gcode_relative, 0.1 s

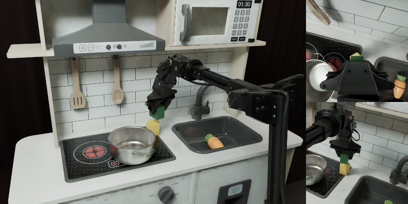R 406 35 153, 40 8 -91, 21 -98 1, 26. Camera -212 340 457, 84 -39 -39, -41 -91 3

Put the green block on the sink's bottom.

G91 G1 X-0.3 Y0.4 Z0.4 A0.0 B0.0 C0.0 S0.0
